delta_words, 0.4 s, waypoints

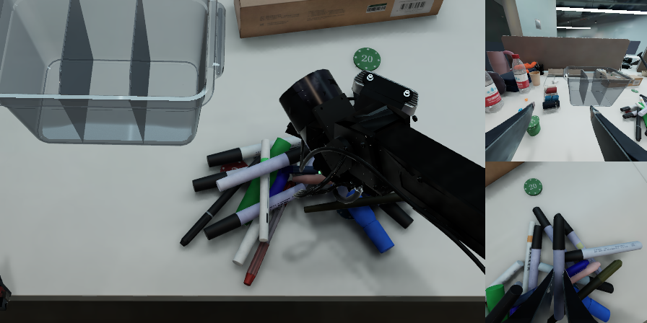R 158 804 397, 25 87 42, 88 -1 -48, 15. L -294 669 256, 3 1 100, 100 0 -3, 88. Camera 847, 1 90 44, 100 -2 0

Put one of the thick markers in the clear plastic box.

R left 5 up 36 near 4 ccw 2 tipleft 3 close 15
